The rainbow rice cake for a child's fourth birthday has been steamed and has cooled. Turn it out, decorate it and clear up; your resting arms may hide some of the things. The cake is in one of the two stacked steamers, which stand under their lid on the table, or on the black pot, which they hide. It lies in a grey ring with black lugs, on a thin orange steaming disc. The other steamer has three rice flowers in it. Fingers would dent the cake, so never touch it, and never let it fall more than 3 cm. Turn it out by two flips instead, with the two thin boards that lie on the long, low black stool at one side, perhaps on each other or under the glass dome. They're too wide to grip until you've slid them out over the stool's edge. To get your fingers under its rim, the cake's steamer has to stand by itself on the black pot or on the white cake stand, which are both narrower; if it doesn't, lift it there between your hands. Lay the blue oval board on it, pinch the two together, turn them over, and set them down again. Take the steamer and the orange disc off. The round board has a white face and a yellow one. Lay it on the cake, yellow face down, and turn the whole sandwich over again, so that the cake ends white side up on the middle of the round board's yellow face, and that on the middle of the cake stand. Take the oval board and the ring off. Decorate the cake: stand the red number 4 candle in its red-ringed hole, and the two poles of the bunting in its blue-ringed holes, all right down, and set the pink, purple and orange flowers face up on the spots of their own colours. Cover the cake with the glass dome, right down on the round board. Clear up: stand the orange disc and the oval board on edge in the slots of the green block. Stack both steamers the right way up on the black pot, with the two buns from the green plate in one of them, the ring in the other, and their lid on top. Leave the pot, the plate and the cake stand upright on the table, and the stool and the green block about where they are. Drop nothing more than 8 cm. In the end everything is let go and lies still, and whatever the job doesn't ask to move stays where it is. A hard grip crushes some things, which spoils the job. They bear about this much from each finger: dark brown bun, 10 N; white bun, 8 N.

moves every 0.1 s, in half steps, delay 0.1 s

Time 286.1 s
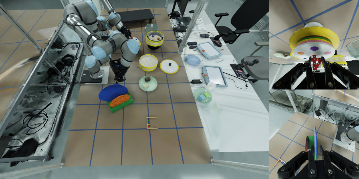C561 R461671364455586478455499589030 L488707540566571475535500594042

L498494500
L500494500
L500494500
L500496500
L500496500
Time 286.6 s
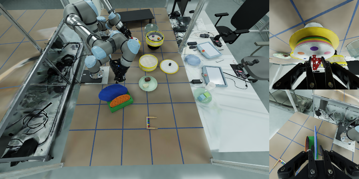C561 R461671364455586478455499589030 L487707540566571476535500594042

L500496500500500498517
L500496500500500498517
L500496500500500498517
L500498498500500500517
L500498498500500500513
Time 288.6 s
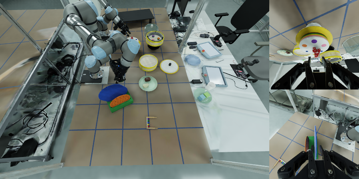C561 R461671364455586478455499589030 L481693542566571476535500594047

L498494500
hold
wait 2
L506500500
L522500496502500504500
L548498492504498508500
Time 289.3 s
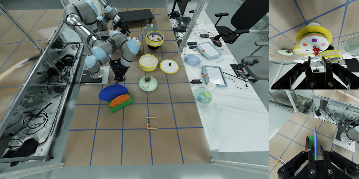C561 R461671364455586478455499589030 L481692542566571476535500594047

L578500486508498514500
L612500481510496520500
L640500479514496526500
L668504481516494530500
L688508485516494534500
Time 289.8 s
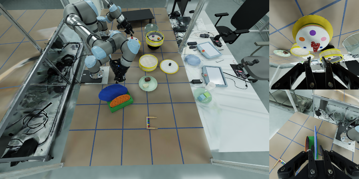C561 R461671364455586478455499589030 L494691539561577479533499594047

L704514493518494538500
L714522501518494542500
L718530513516492546500
L716538523516492548500
L708544535514492548500
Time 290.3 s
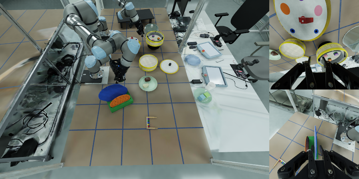C561 R461671364455586478455499589030 L524693538545589489531496595047

L698550547514492548500
L682554557512492548500
L664558563510492546500
L644560567508492544500
L624558567506492540500
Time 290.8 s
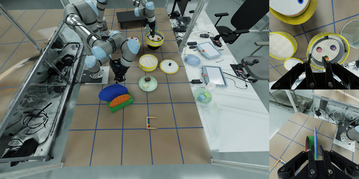C561 R461671364455586478455499589030 L554700544522598497528497596047

L602556565504492536500
L582550560502494532500
L562542552502496526500
L544532540500496518500
L526522526500498512500
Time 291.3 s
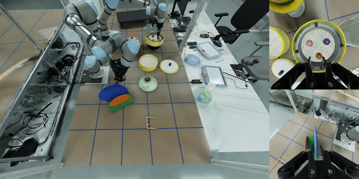C561 R461671364455586478455499589030 L568707553504600500525499597047

L516514516500498508500
L508510510
L504506506
L502506506
L502504504
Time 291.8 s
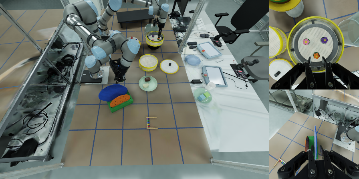C561 R461671364455586478455499589030 L571709555500600500524500597047

L502504504
L502504504
L502504504
L502504504
L502504502
L500504502
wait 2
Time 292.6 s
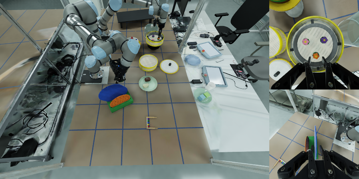C561 R461671364455586478455499589030 L571709556500600500524500597047

hold
L500514500
L500526498
L500536498
L500542498
L500544498
L500540496
L500528496
